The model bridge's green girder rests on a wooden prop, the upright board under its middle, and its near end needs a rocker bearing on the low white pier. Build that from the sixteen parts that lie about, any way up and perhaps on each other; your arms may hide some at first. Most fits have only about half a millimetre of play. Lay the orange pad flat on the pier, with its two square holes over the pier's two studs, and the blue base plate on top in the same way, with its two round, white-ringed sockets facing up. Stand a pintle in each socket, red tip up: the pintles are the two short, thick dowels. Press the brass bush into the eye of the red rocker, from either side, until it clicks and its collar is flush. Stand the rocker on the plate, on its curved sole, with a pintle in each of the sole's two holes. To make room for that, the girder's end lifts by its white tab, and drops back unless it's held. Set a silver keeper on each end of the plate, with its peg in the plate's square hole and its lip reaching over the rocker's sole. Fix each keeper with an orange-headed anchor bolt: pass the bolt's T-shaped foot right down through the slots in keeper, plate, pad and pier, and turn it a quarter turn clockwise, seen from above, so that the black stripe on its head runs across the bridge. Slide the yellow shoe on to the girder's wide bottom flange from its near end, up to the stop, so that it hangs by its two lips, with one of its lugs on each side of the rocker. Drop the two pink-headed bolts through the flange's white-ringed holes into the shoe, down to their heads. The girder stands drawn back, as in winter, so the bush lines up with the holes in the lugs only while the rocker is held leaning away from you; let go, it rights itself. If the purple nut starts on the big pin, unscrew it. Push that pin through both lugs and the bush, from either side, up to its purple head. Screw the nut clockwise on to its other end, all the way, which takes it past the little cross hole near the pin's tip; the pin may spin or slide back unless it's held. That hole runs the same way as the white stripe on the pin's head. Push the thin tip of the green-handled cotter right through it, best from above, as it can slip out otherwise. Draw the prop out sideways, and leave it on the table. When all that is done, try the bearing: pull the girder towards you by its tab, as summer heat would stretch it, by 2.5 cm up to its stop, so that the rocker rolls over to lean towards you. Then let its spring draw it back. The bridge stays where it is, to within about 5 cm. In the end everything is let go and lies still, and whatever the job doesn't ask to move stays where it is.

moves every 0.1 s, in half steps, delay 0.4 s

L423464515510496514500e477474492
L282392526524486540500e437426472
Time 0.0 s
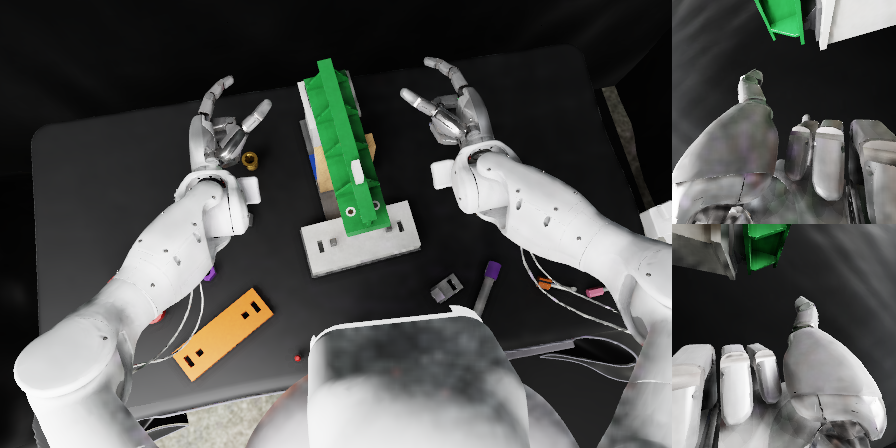C577 R535716362412502548457452423094e608675266 L465719358572506569437548562095e420675244

L253370515526482544500e433418462
L376428503513490520500e467460477
L480486501
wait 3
R571476549499514494500e514478502
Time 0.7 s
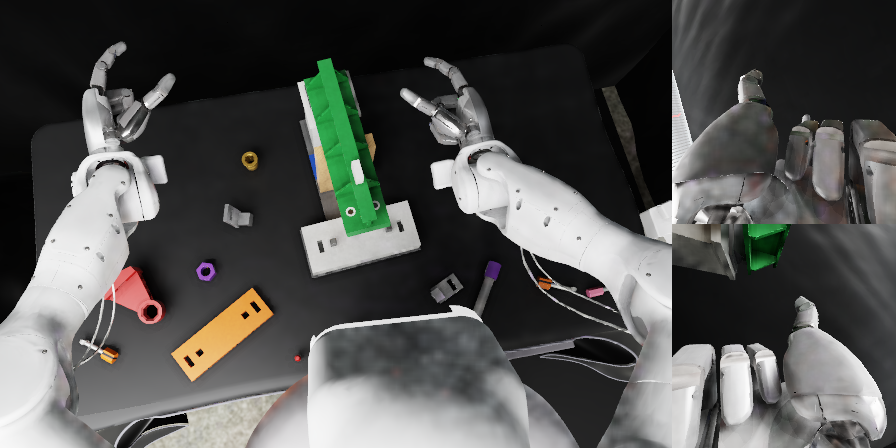C577 R535716362412502548457452423094e609674266 L428700361564512576424523560095e411664239

R710418625500542486500e538436502
R740394625502548488500e543430498
R621440555501524494500e521466497
R519490507
hold
hold
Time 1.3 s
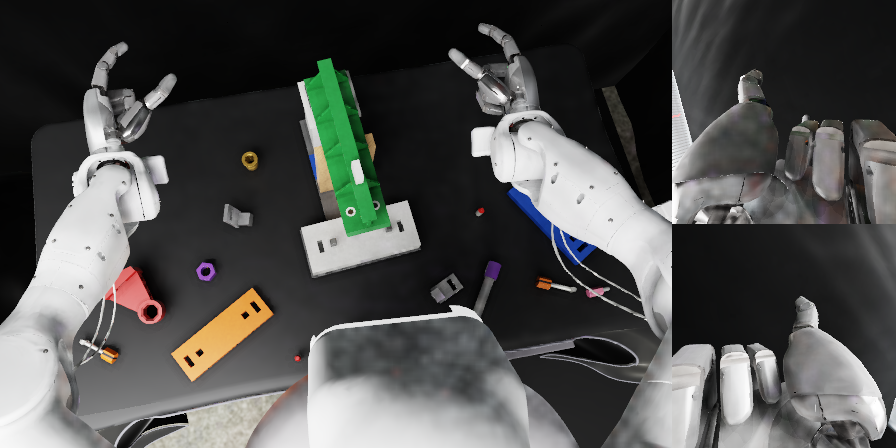C577 R562706378423507564441455433094e612668266 L428701361564512576424523561095e411664239

hold
L503510494498502502500e499502496
L513540478490504500500e494512485
L523574455482506501500e488524470
L528600433477508505500e485534455
L531612414473508506500e482538443
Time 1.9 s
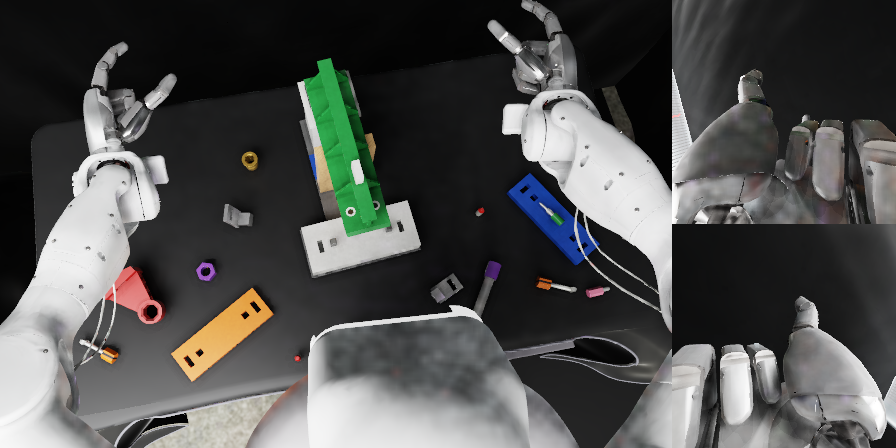C577 R570702382427508568436456437094e615664265 L428701361564512576424523561095e411665238

L532614396471510508500e480534432
L530608385472510512500e481530426
L526594381473510516500e481522422
L518576381477510521500e481510422
L513560387481510521500e483500425
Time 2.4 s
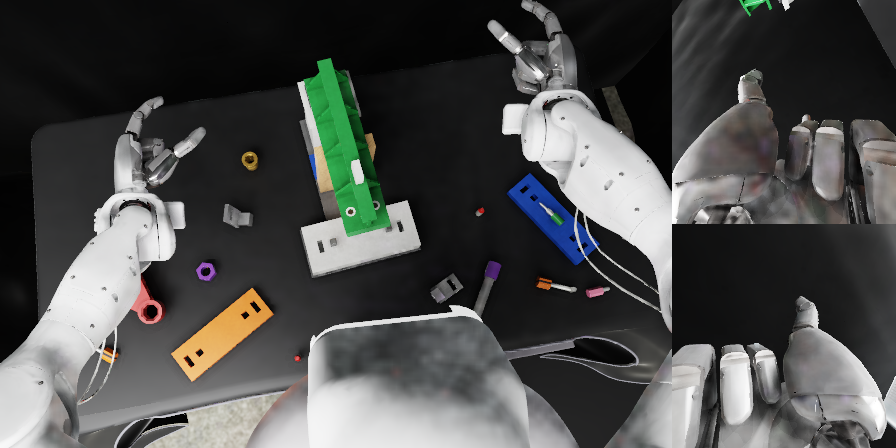C577 R570702382428508568436456437094e615664265 L437724344569528566428532562095e407672228

L509542398483510522500e486494433
L505530412487508522500e488488444
L503518430491506519500e490486456
L500512449494504515500e493486469
L498506471497502510500e496490483
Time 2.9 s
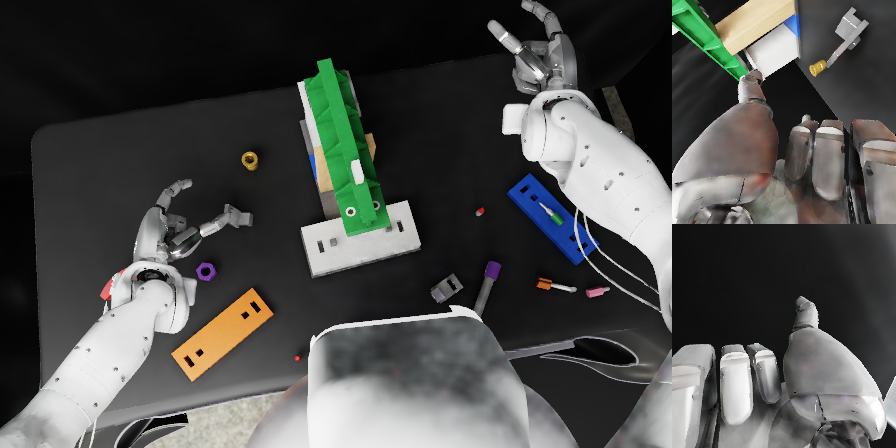C577 R570702382428508568436456437094e615664265 L443743314568553550429532563095e403675209

L500502490e499496494
hold
hold
hold
hold
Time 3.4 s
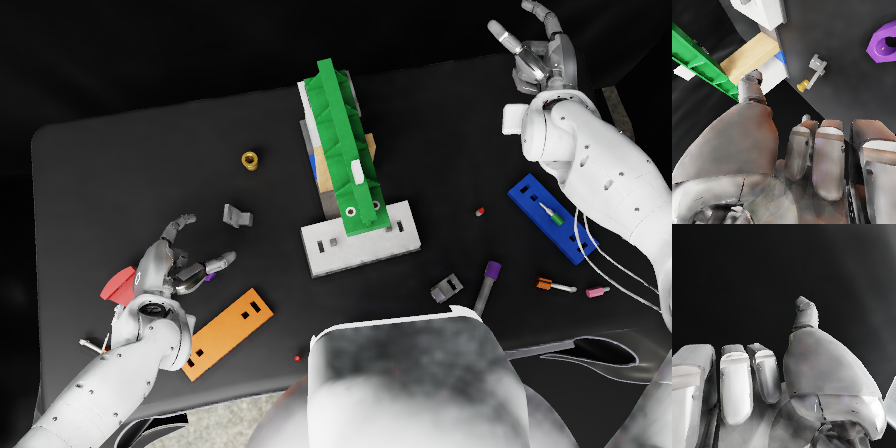C577 R570702382428508568436456437094e615664265 L444747300563565543428526564095e401673199

L501504496e500500498
L503516480499504506500e502506490
L506532460498506512500e505510479
L511546441496506516500e507514469
L511552427497508520500e508514461
L509554416497508522500e511512455
L507550412497508522500e512508449
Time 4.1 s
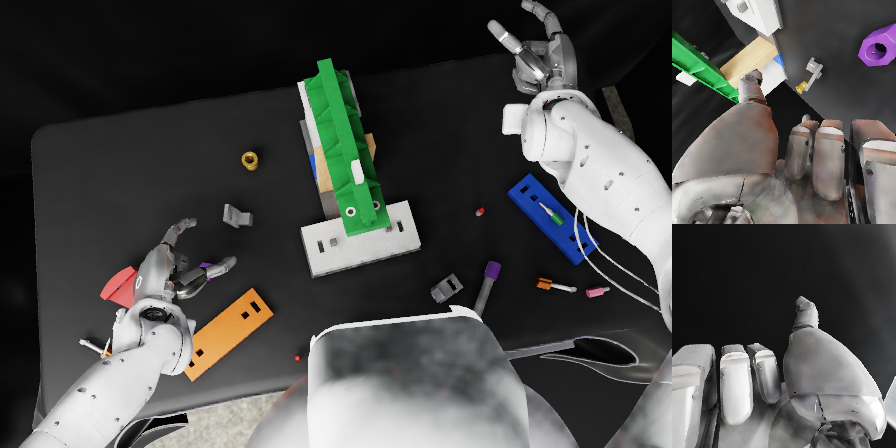C577 R570702382428508568436456437094e615664265 L444749297561567543428523566095e401673197

L506544408499508522500e512504447
L501534411501508522500e510498449
L500526419499508520500e509494453
L501520429498508516500e508492459
L500514447500506512500e506492471
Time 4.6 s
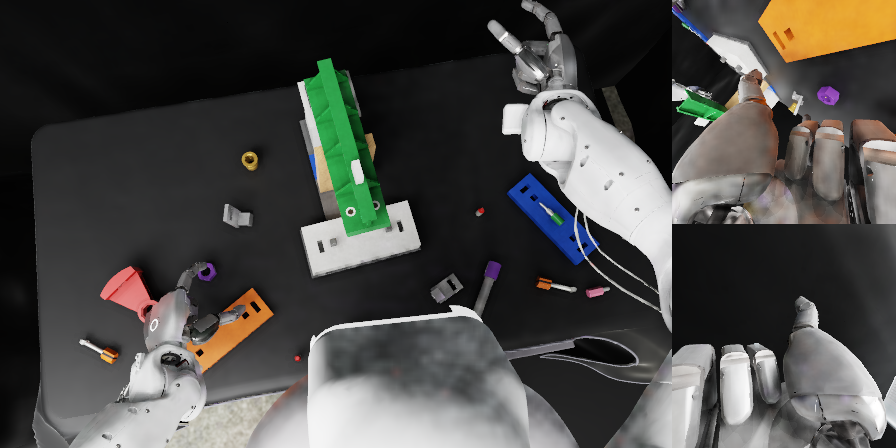C577 R570702382428508568436456437094e615664265 L446760279550578538430512570095e403676187

L499508467501502508500e503494482
L500502488e501498494
hold
hold
hold
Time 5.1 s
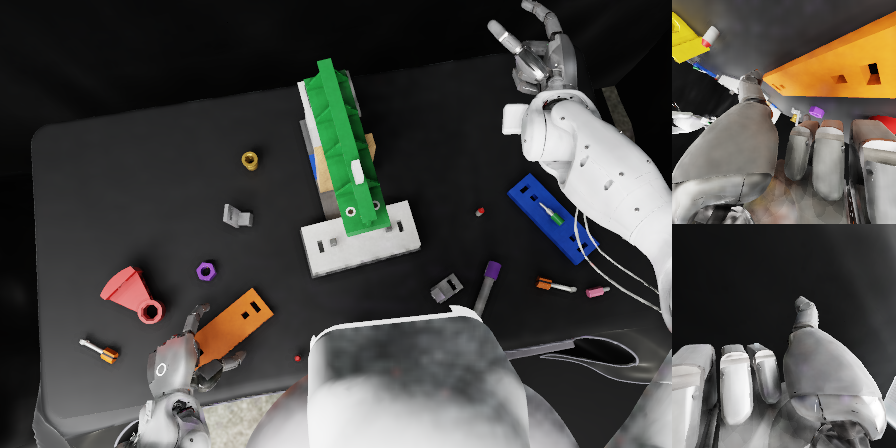C577 R570702382428508568436456437094e615664265 L446767259538586535434498575095e406675176

hold
L498508500500502500487
L498518498500502502487
L499520496
L498518498
L500510498e515514484
L502506498e515512482
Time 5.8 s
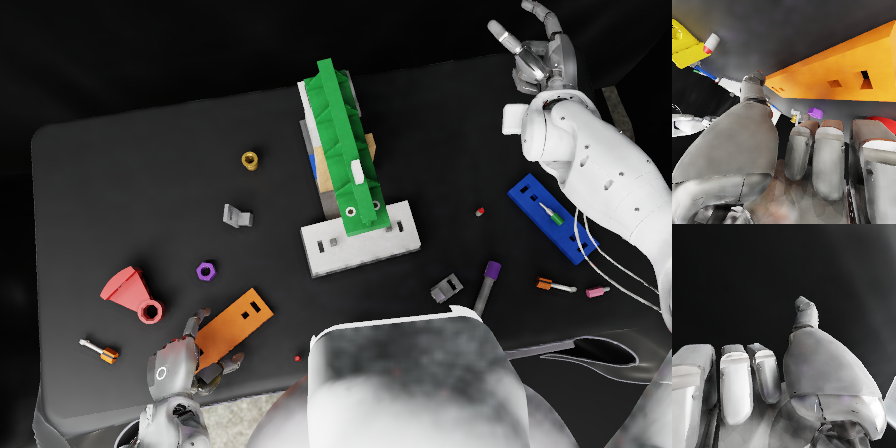C577 R570702382428508568436456437094e615664265 L446768258537586535435497576085e406675175

L501512496
L500508498500500500473
L502502500500500500473
L500500500498500500493
L501502496
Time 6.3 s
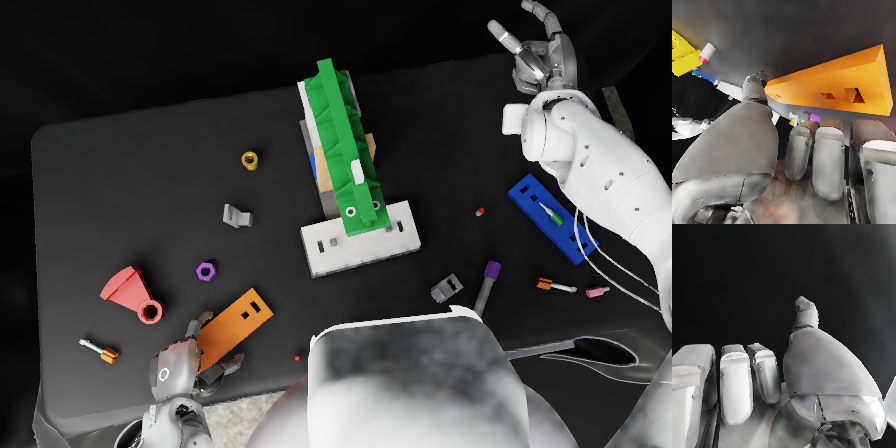C577 R570702382428508568436456437094e615664265 L446771258537586535435497576082e409679172

L501504496
L498504498
hold
L501492496
L501480496
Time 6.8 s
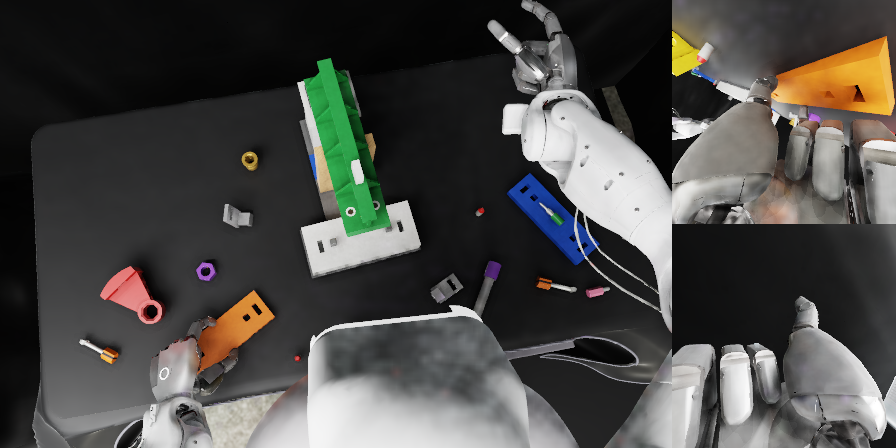C577 R570702382428508568436456437094e615664265 L446771258537586535435497576054e409679172

L498474500
L498472500
L500472500e496482489
L500484500e504492484
L501498496
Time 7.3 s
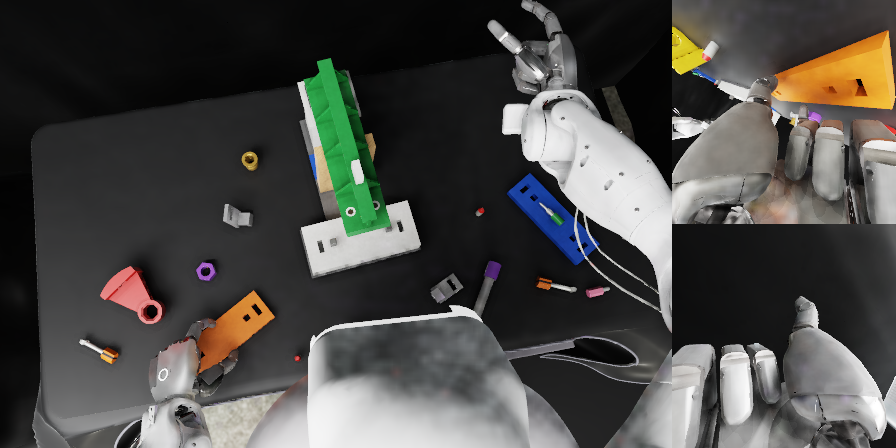C577 R570702382428508568436456437094e615664265 L446769257537586534435498576054e408677172

hold
hold
hold
hold
hold
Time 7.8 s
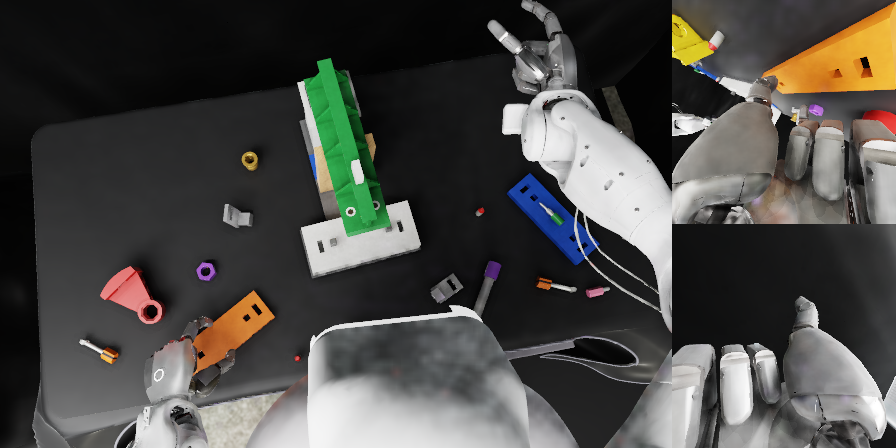C577 R570702382428508568436456437094e615664265 L445765257537586534435498576054e407674171

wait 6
L502500498500502500500e500498500
L503500494500504500500e498496500
L503500494500504498500e498496500
Le498498500
hold
hold
hold
hold
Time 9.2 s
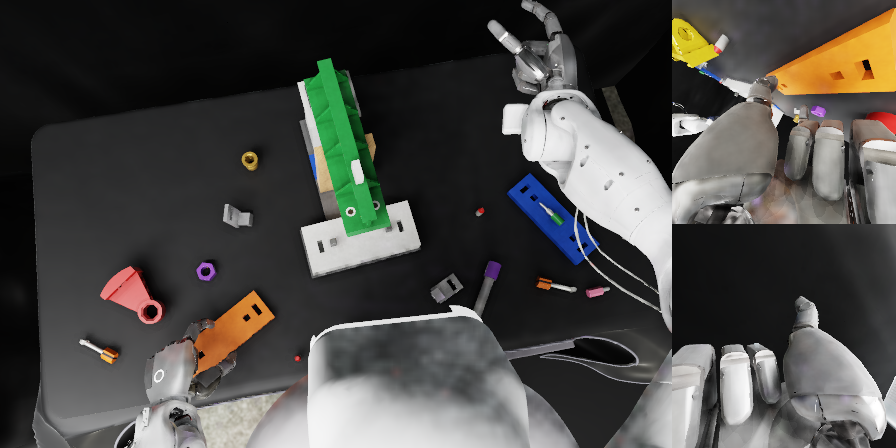C577 R570702382428508568436456437094e615664265 L446765257538586533437498577054e407673171

L500500500500500500527
L500500500500500500527
L500500500500500500512
hold
hold
hold
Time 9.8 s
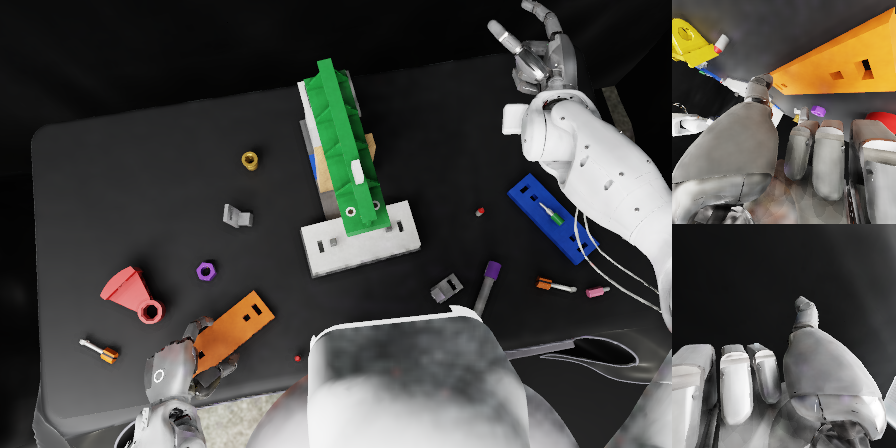C577 R570702382428508568436456437094e615664265 L446765257538586533437498577072e407673171

hold
L500512500
L500522498
L502522498
L500520500
L500518502
L502512500e514514490
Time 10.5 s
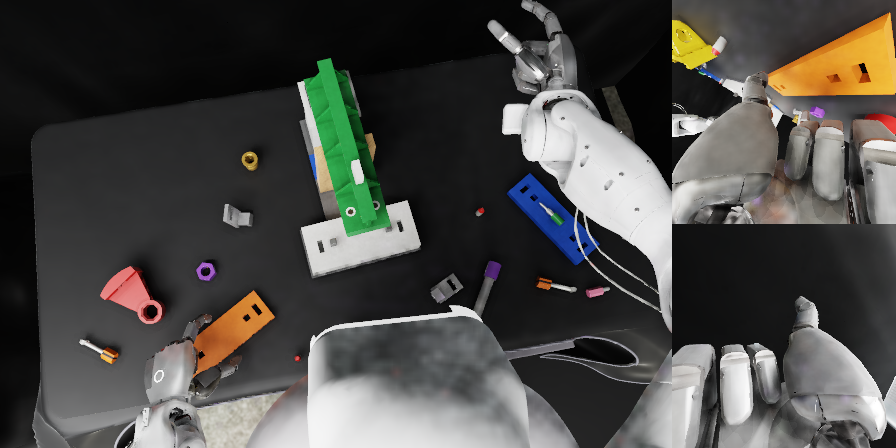C577 R570702382428508568436456437094e615664265 L446766257538586534436498577079e408674171

L502508500e512512490
L500512498
L500508500500498500474
L502502500500500500474
L502500500500500500492
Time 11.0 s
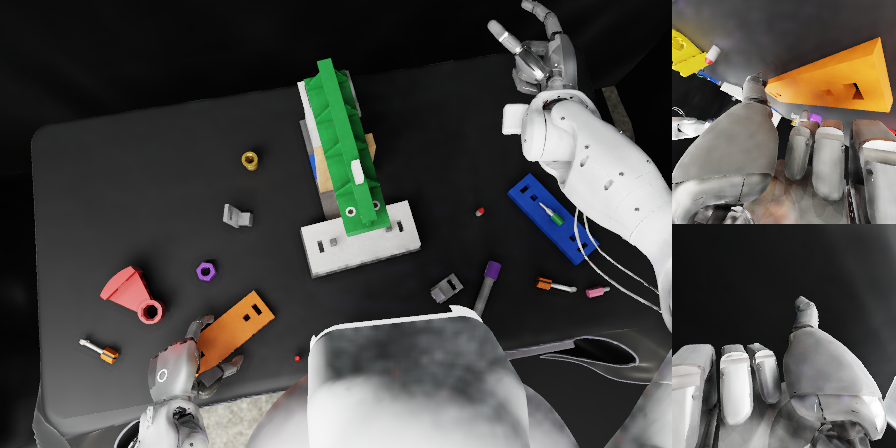C577 R570702382428508568436456437094e615664265 L446771257538586534437498577079e410679169

hold
hold
hold
L500490498
L500480498
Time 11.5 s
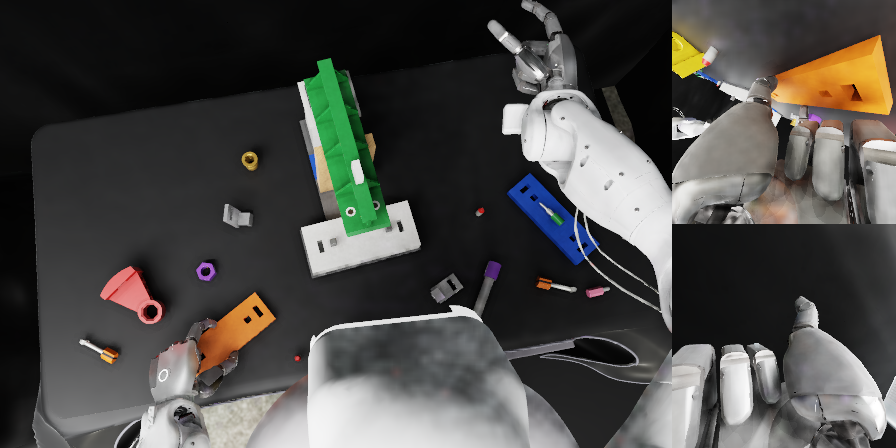C577 R570702382428508568436456437094e615664265 L446771257538586535436497577055e411680169

L498474500
L498472500
L500470502
L500480502
L498494502
hold
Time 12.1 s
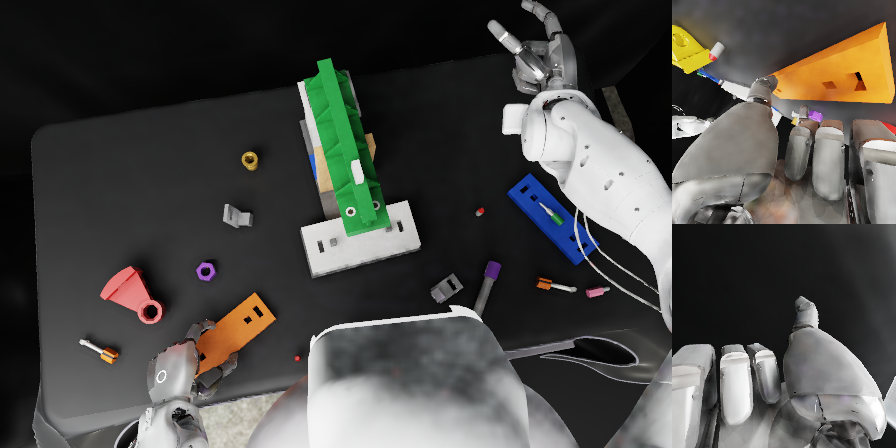C577 R570702382428508568436456437094e615664265 L446768256538586533436499577055e409677169

hold
L502496502
L502496502
hold
hold
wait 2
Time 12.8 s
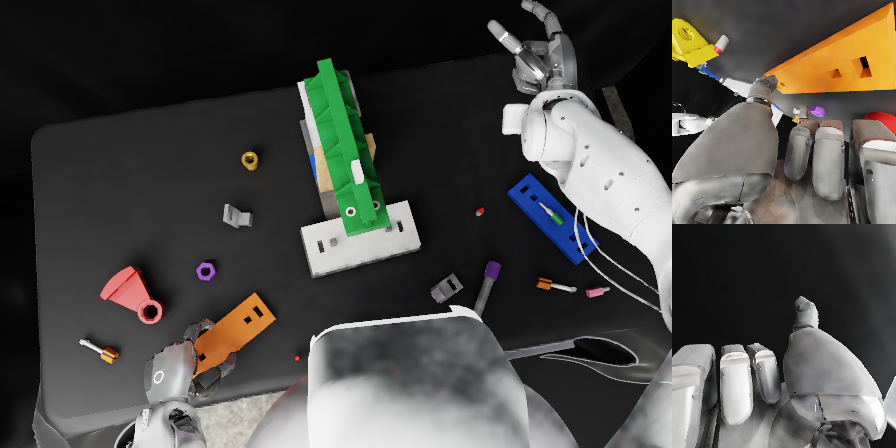C577 R570702382428508568436456437094e615664265 L446765256538586533436499577055e408673170

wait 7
L495504493e498494502
L485508480500502500500e493486503
L485508478e493486503
L494504489e496494501
hold
hold
hold
hold
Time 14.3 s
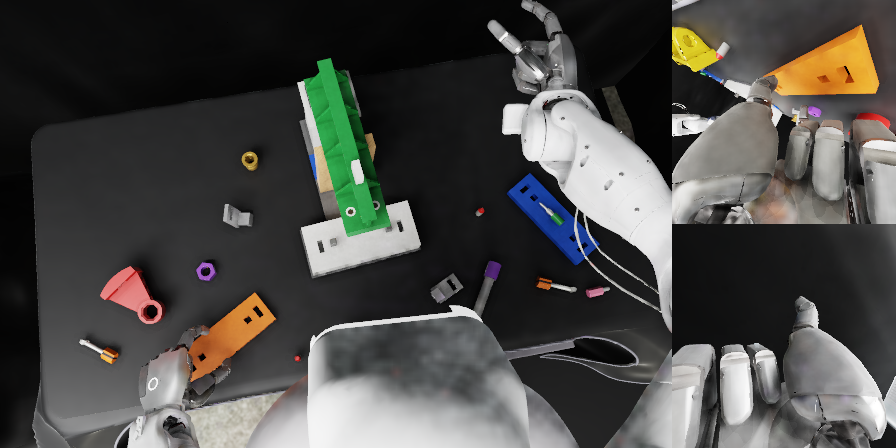C577 R570702382428508568436456437094e615664265 L444765254538586534437498577055e407671170

L500500500500500500527
L500500500500500500527
L500500500500500500512
hold
hold
hold
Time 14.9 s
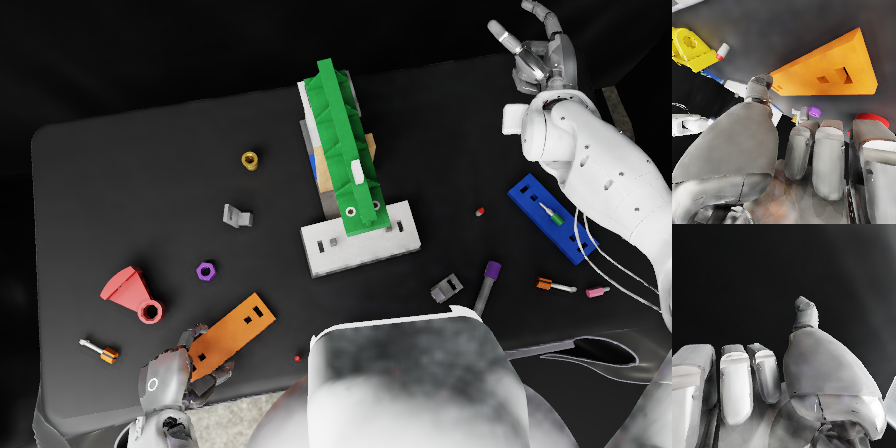C577 R570702382428508568436456437094e615664265 L444765253538586534437498577072e406671170

hold
L504510503
L509520507502500502500
L511520508
L507518507
L507516507
L505510505e516518488
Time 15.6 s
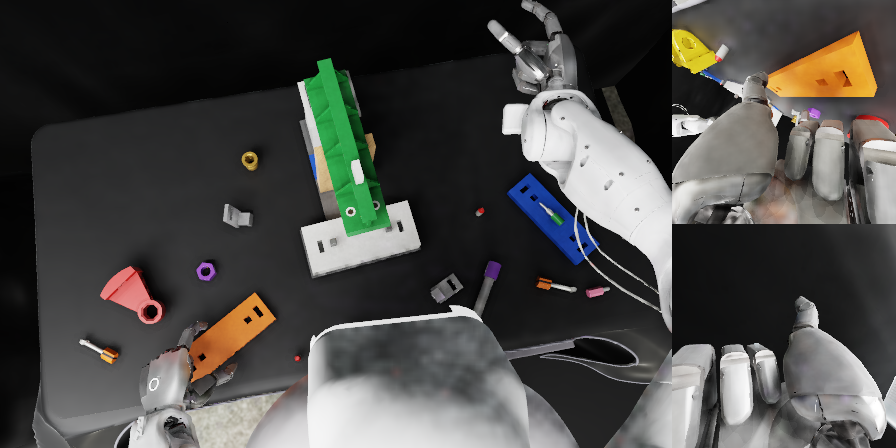C577 R570702382428508568436456437094e615664265 L444767254538586534437497577079e407673170

L506508503e514516488
L506510503
L504506503500498500474
L502502500500500500474
L500500500500500500493
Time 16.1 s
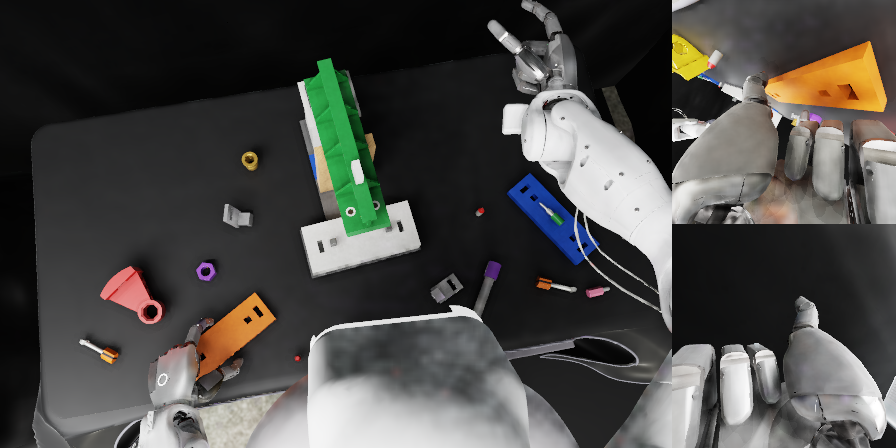C577 R570702382428508568436456437094e615664265 L446771255537586534437497577079e411679168

hold
hold
hold
hold
L500490498
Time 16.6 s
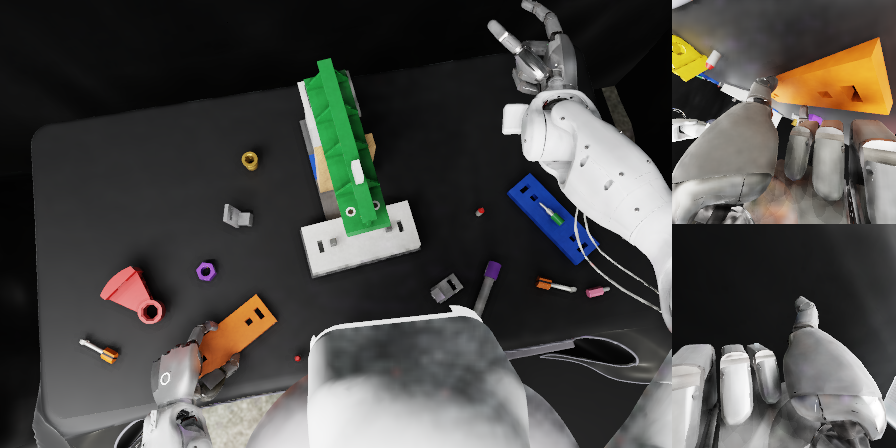C577 R570702382428508568436456437094e615664265 L446772256537586535436496577054e412680167

L500480498
L500474500
L498472502
L498470502
L500482500
L500494500
L500496502
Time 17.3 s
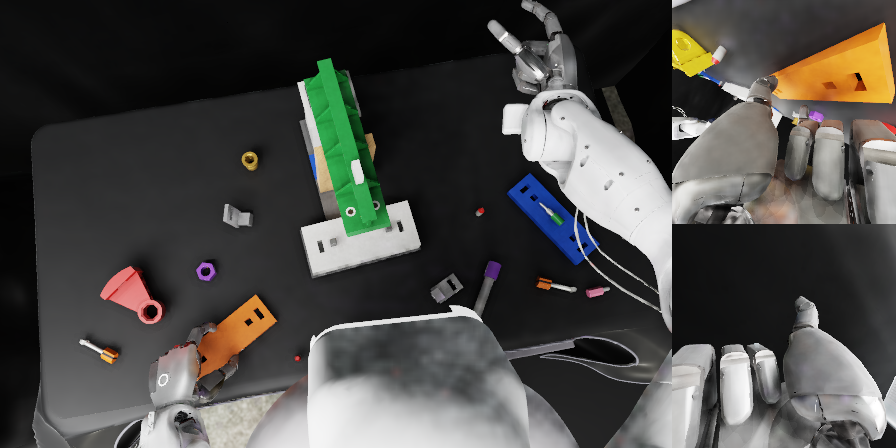C577 R570702382428508568436456437094e615664265 L447768255537586534436497577054e411677168

L500498502e505504493
L502498502e505504493
hold
hold
hold
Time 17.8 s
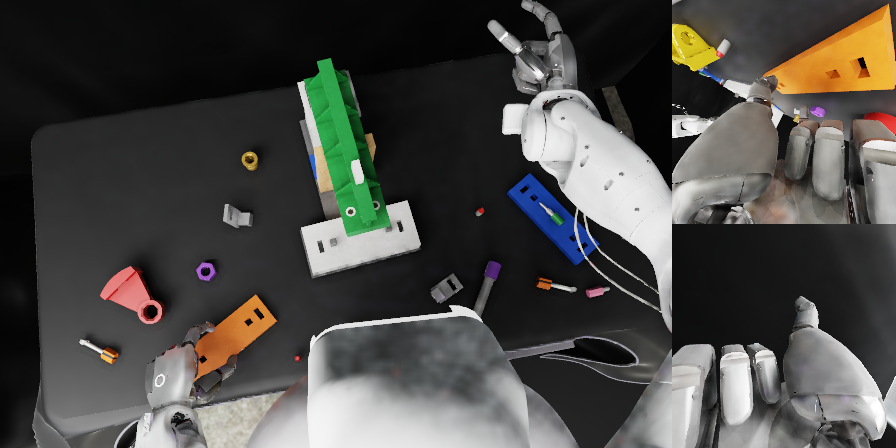C577 R570702382428508568436456437094e615664265 L446765255537586534436497577054e409674168

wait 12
Le500500498
L503502496498502500500e503500494
L503502492e503500492
L501500496e503500496
hold
hold
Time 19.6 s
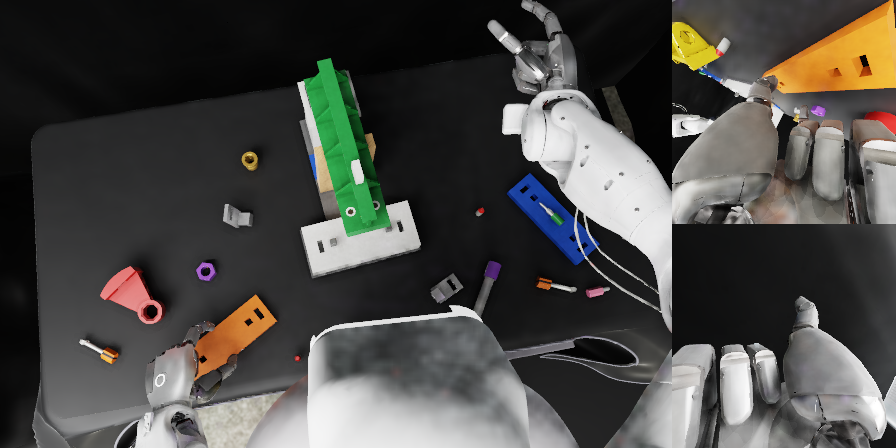C577 R570702382428508568436456437094e615664265 L447765255537586534436497577054e409674167

hold
hold
L500500500500500498527
L500500500500500498527
L500500500500500500512
hold
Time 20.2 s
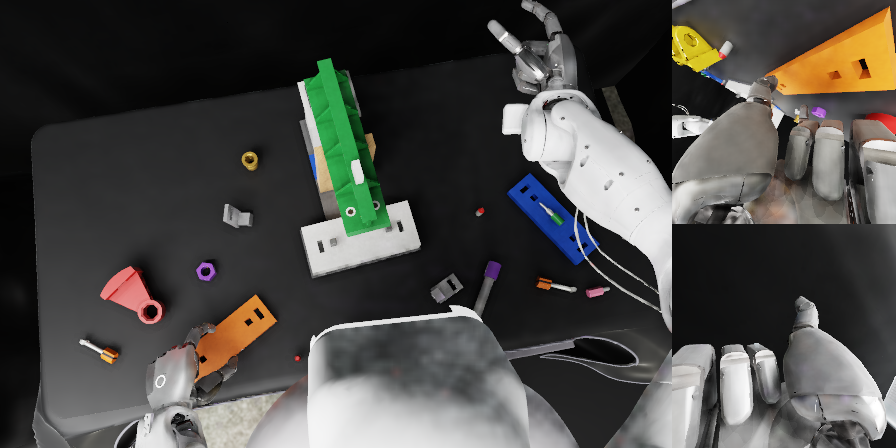C577 R570702382428508568436456437094e615664265 L447765255538586534437497578054e410674166

hold
hold
hold
L500512500
L500524498500498500500
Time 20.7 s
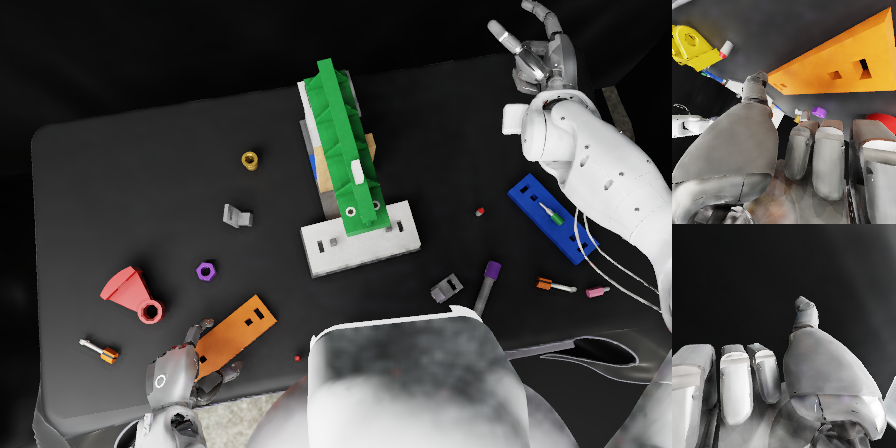C577 R570702382428508568436456437094e615664265 L447765255538586534437498578079e410675166

L500522500
L500518502
L500518500
L500512500
L502508500
L502510500
L500506500500500502474
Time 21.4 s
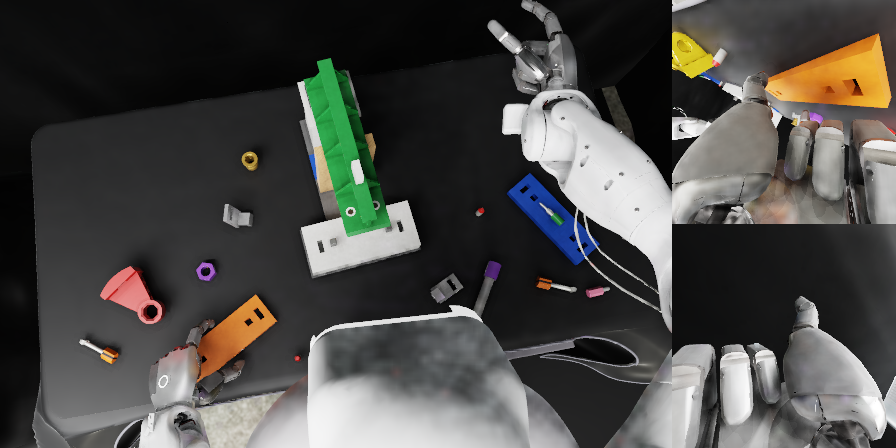C577 R570702382428508568436456437094e615664265 L447770254538586534436498577079e412679166

L500502500500500502474
L500500500500500500492
hold
hold
hold
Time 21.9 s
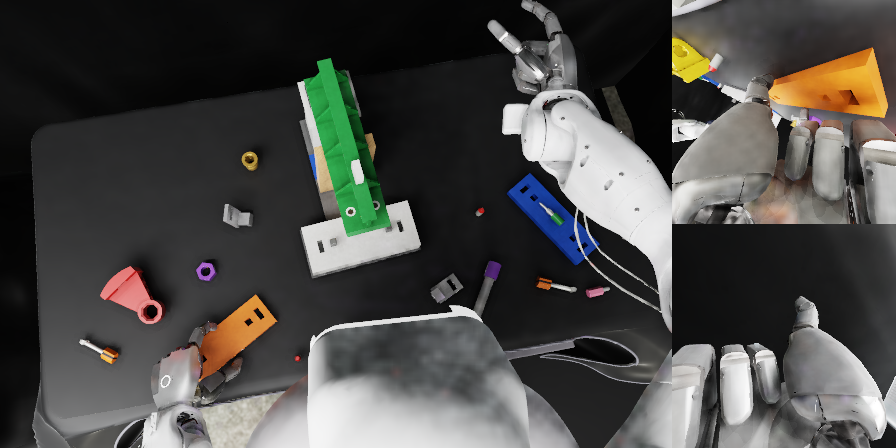C577 R570702382428508568436456437094e615664265 L447772255537586534436497577060e414680166

hold
L500492498
L500480498
L500472502
L500470502
L500470502
L498480502
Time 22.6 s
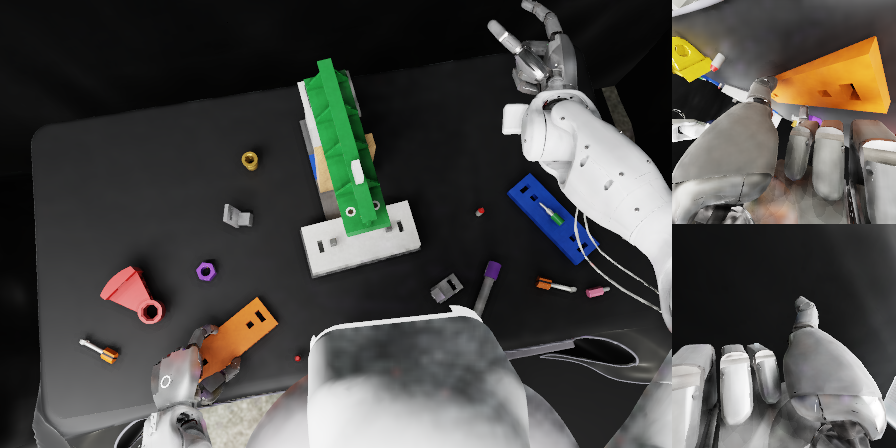C577 R570702382428508568436456437094e615664265 L447771254538586534436498577055e413679166

L498492502
L499496504
L499496504
L499498504
L500498502
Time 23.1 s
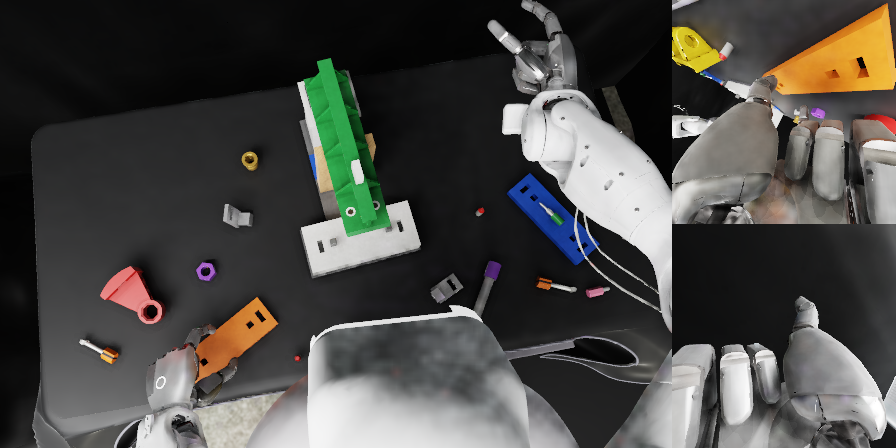C577 R570702382428508568436456437094e615664265 L447765254538587533436498577055e410674166

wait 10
L502500498e500500500
L505500495498502498500e498498500
L503502492e498496500
L503502494e500498500
hold
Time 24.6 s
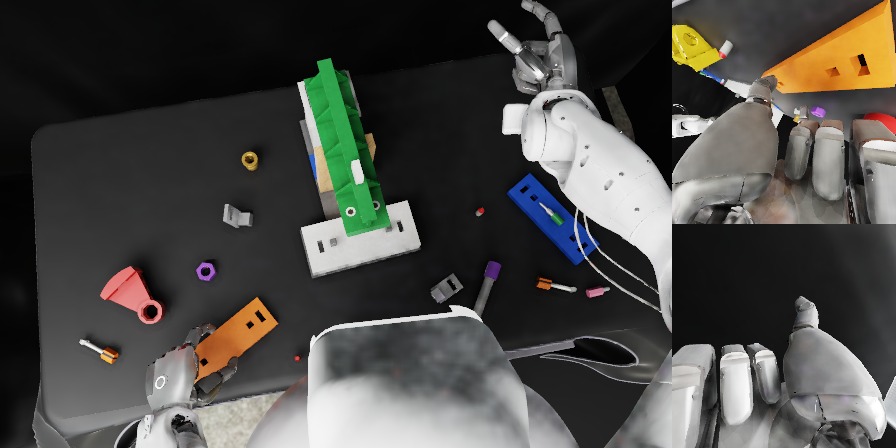C577 R570702382428508568436456437094e615664265 L447765254537586534436497577055e410674166

hold
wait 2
L500500500500500500527
L500500500500500500527
L500500500500500500512
hold
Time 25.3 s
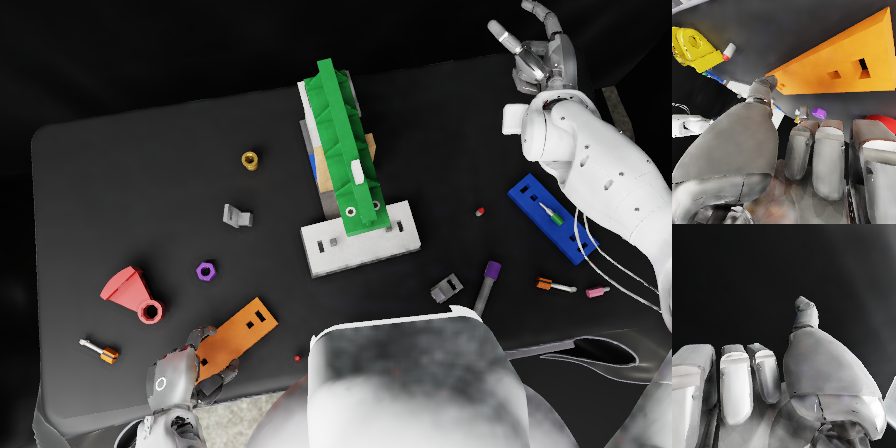C577 R570702382428508568436456437094e615664265 L447765253539586533437499578055e410674166

hold
hold
hold
L500512500
L500522498500498502500
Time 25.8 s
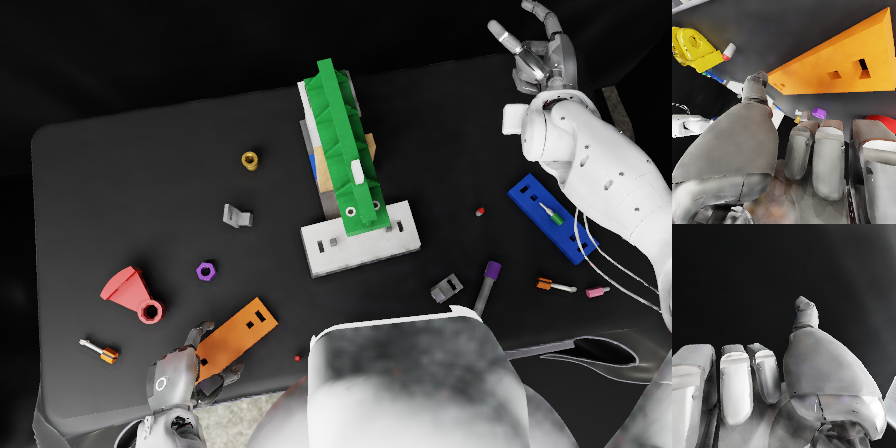C577 R570702382428508568436456437094e615664265 L447765253539586533437499578079e410674166

L502522500
L500522500
L500518500
L502510500
L502508500
L500512500
L500508500500500500474
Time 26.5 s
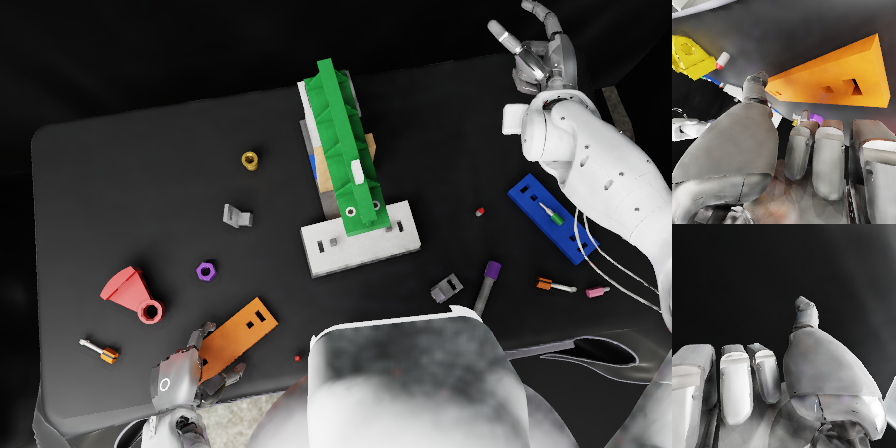C577 R570702382428508568436456437094e615664265 L447770253537587533436498577079e412678165

L500502500500500500474
L500500500500500500492
hold
L500502498
L500502498
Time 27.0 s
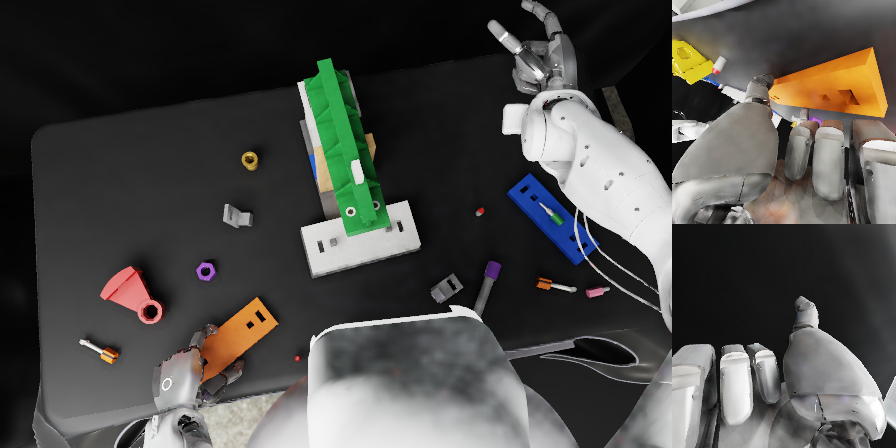C577 R570702382428508568436456437094e615664265 L447772254537586534436498577060e414680165

hold
L500492498
L500480498
L500474500
L500472500
L500472500
L498482500
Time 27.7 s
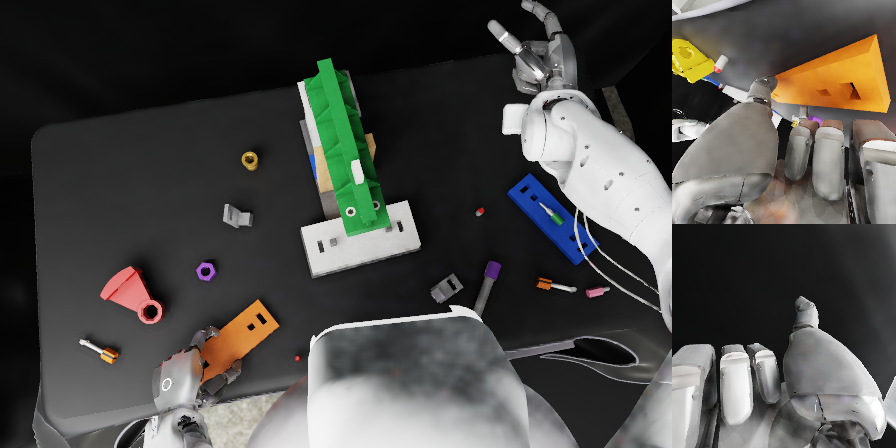C577 R570702382428508568436456437094e615664265 L447770253537586533436498577055e413679165

L498494500
Le505504493
Le507504493
hold
hold
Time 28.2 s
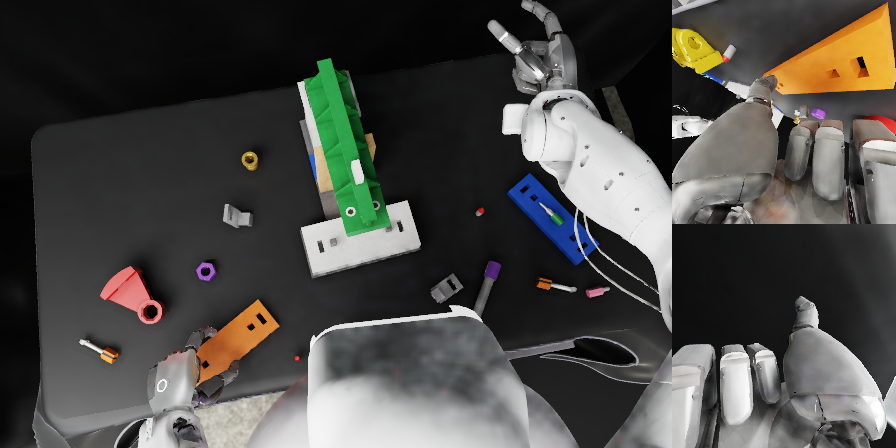C577 R570702382428508568436456437094e615664265 L447765253537587533436498577055e410674166

hold
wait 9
L500500500500500500527
L500500500500500500527
L500500500500500500512
hold
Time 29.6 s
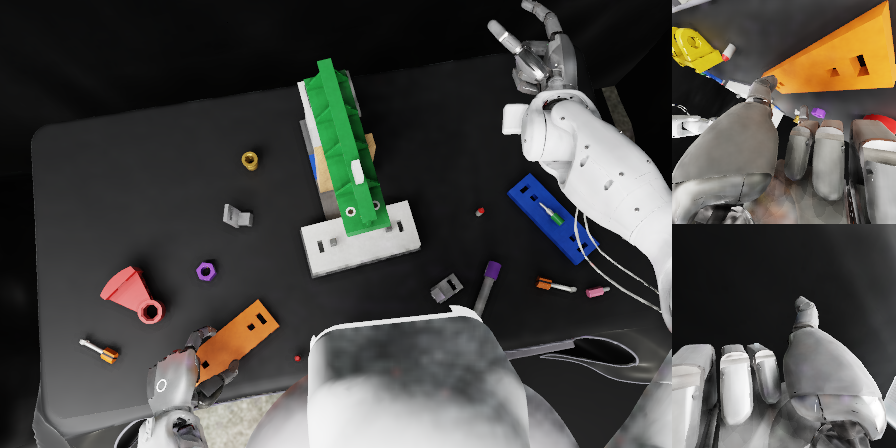C577 R570702382428508568436456437094e615664265 L447765253537586534436498577055e411674165

hold
hold
hold
L502512502
L501522504498500498500
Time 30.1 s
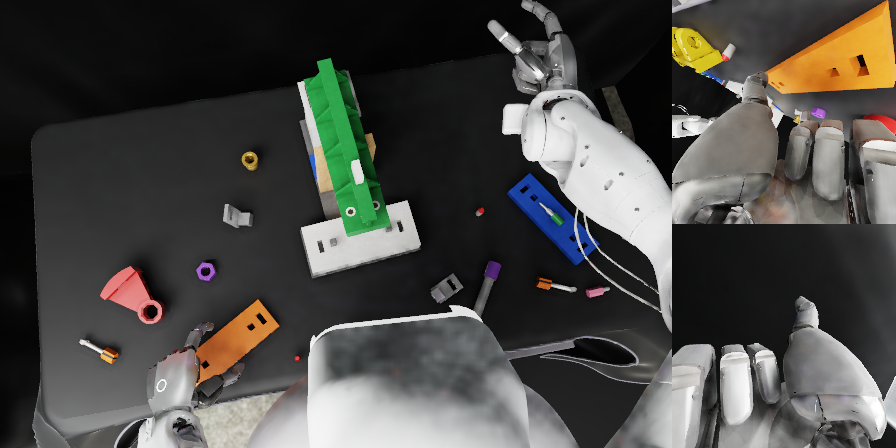C577 R570702382428508568436456437094e615664265 L447765253537586534436498577079e411674165

L501520506
L499520506
L499522504
L502512502
L502508502
L500514502
L500512502
